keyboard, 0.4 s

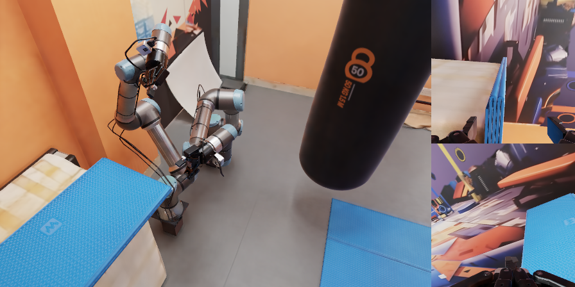R -222 516 836, -4 33 -94, -84 49 21, 0. L -140 779 705, -65 2 -76, 4 -100 -6, 88. Camera 1570, 0 67 75, 100 0 0

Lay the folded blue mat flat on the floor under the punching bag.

L> a1
